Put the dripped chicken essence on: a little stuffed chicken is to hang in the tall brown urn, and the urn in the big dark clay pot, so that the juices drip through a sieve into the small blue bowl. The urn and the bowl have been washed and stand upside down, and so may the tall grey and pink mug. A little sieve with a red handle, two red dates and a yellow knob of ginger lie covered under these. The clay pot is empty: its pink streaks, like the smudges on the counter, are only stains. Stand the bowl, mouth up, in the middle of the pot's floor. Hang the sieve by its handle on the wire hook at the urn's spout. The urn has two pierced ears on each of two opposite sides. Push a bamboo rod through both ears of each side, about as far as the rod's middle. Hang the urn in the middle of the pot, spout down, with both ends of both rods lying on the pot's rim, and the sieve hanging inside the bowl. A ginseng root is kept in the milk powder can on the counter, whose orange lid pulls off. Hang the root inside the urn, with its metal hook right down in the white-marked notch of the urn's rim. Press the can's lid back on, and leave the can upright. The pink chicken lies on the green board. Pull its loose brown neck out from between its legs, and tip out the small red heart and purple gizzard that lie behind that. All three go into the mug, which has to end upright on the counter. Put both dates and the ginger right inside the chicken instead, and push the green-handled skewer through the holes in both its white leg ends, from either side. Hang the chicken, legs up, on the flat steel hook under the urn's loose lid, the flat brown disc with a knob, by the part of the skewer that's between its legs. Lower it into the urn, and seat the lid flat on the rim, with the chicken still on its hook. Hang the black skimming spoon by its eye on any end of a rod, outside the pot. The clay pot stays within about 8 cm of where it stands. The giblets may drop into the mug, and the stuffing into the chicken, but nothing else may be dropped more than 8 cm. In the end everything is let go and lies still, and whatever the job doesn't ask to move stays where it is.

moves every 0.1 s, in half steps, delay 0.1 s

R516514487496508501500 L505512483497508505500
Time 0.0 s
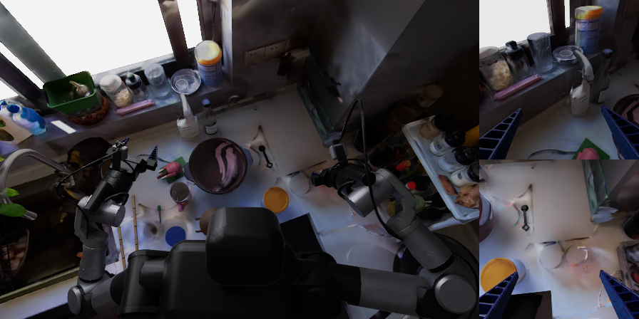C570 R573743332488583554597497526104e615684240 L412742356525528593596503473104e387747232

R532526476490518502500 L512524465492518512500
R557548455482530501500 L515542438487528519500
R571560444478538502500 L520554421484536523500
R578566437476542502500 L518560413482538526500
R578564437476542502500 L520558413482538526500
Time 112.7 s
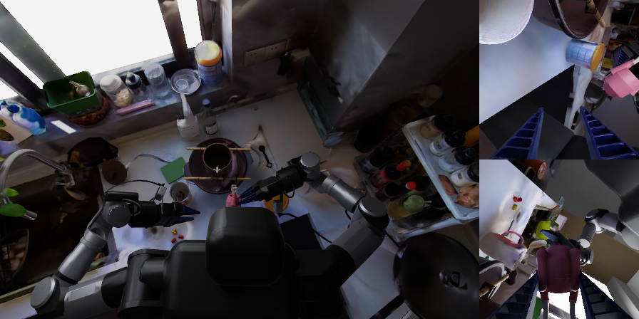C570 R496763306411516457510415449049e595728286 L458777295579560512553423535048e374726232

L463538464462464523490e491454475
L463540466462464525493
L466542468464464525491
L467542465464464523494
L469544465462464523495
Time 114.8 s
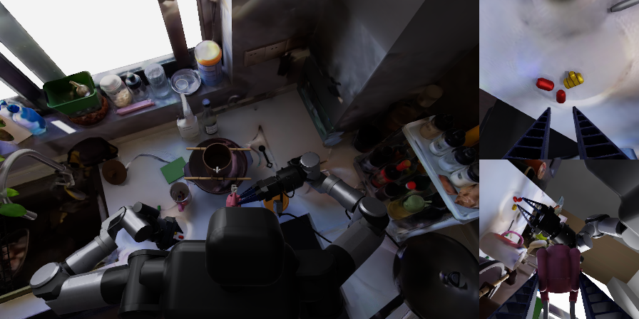C570 R496763306411516457510415449049e595728286 L440812280534594494518499598030e372725238

L500520500
L500514500
L500506500500500500471
L500502502500500500471
L500500502500500500484
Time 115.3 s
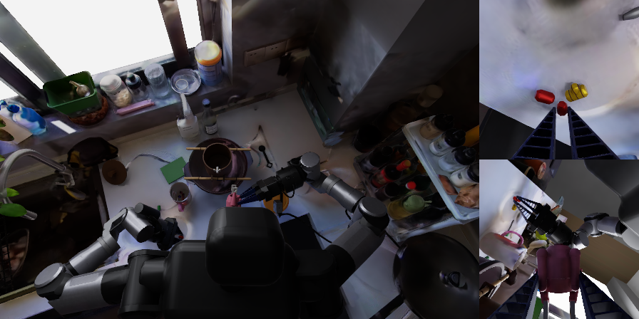C570 R496763306411516457510415449049e595728286 L440815280534594494518500598015e373727238

L500500500500500500489
L500502498500500500489
L500502500500500500489
L502500500
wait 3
R486504503512500500490 L500484500
R474508503524502498490 L500468500
R456508506540504497490 L499438504504510501490
R447512508552504494490 L501416504506520501490
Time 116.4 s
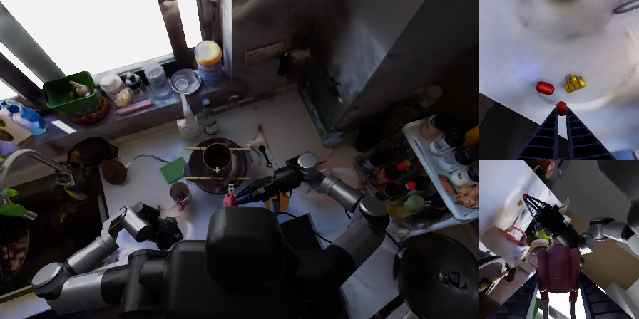C570 R492765307411522460508422438049e595727286 L440811279534594494519500598012e372724239

R440512507556502494490 L504402511511534502490
R442512505554502494490 L507398515515544503490
R442512505554504494490 L513396526519552505490
R442512503556504494490 L516398530519554505490
R441512501554502494490 L520400541521554504490
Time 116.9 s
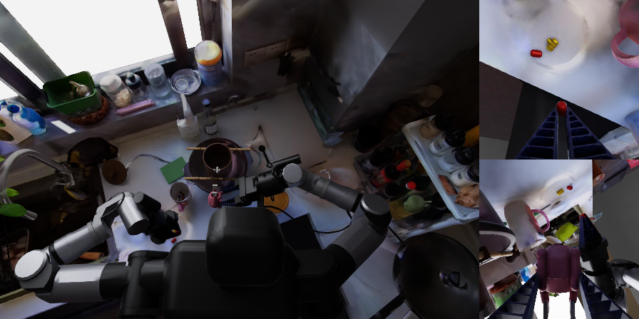C570 R478769311412544481501462408049e595724288 L442786282529595491552492585012e369711251

R441512501554502494490e480478532 L523404549521554504490
R453510499542500496490e476474533 L528408554519556505490
R464502492528498499490 L533410559519554503490
R484504499514500499490 L539416566521554502490
R493500493 L541422570519554503490
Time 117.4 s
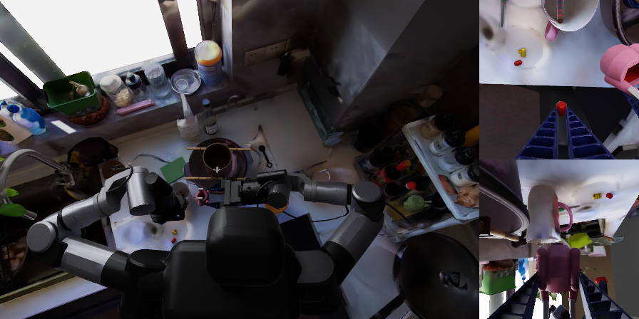C570 R466771312414551501498499400049e591717295 L448763294522597494586483547012e376708274

L550442570517554503490e563470596
L552462574519554503490e564464582
L541484557515540503490
L529496537509526502490
L514500518504514501490e513484514
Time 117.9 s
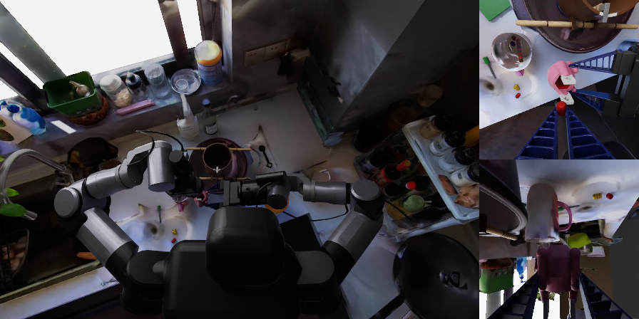C570 R466772312414551501499500400049e590716296 L459752310518598500598482504012e390705294

L505498505e500482500
hold
hold
hold
L504514499498500498490
L506530499495502497490
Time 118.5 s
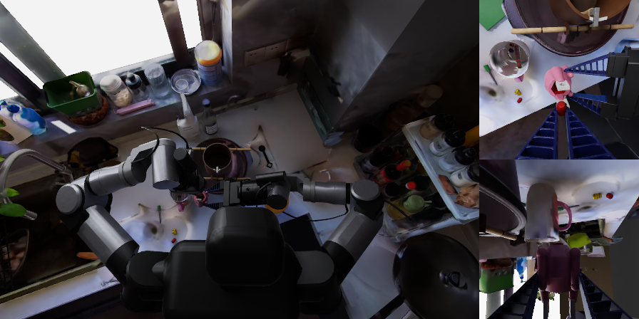C570 R466772312414550501499499400049e590716296 L461753312518598500598482499012e391703296

L506538497e490498492
L506536497e490490492
L502534500
L506534499
L506524497
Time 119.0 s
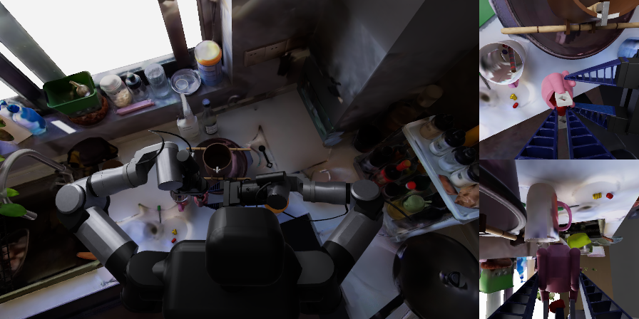C570 R466772312414550501499499400049e590716296 L462761312519598498598481499012e390704295

L504516497e495494497
L502506500500500498514e495488495
L498502498500500500510
L498500500500500500508
hold
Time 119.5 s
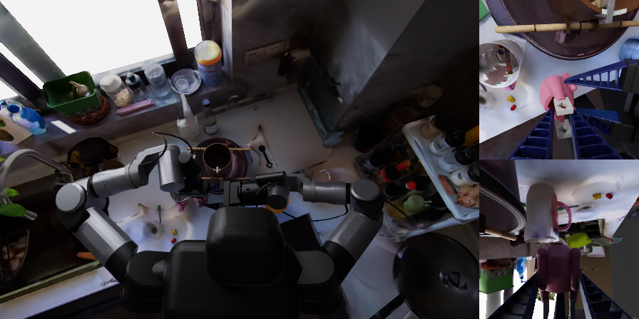C570 R466772312414550501499499400049e590716296 L463764311519598498598480499022e390704295

hold
hold
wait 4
R525498501 L498484500
R549496501 L494468499
R586492502 L483452495500504502500
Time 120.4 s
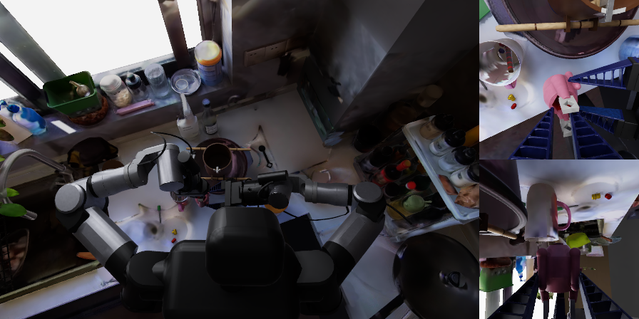C570 R469771312414550501499500400049e593717293 L462762311520598497598480499022e389703294

R606486501 L473446489499508504500
R616484503 L462474472497516507500
R614480501500500502490 L455504457494522509500e479474475
R570472503 L451540442490528512500e479486475
R530468507 L451562442490530512500
